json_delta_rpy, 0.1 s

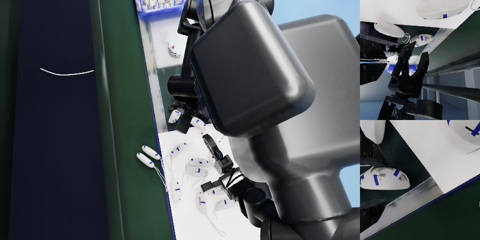R 136 -254 51, 33 -23 -92, 75 -53 40, 57. L 35 -90 127, 27 -95 -18, 1 -19 98, 6. Camera 194 122 1040, -7 -32 -94, -98 20 0

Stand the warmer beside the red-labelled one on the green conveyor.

{"right": {"position": {"x": 1.6, "y": -0.2, "z": 0.2}, "rotation": {"roll": 0.2, "pitch": 0.1, "yaw": 0.0}, "grip": 0.56}, "left": {"grip": 0.00}}
